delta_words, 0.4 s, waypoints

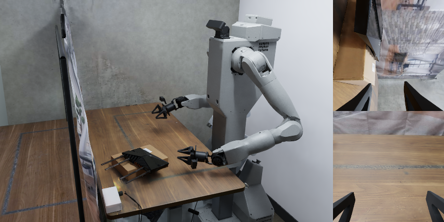R -81 751 1977, -88 34 -32, -35 -2 94, 89. L 73 800 1482, -99 -4 16, 4 -100 -1, 40. Camera 908, 0 34 94, 100 0 0

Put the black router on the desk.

R left 2 up 1 away 2 L left 4 down 21 near 64 tipnear 1 cw 8 tipright 4 open 31
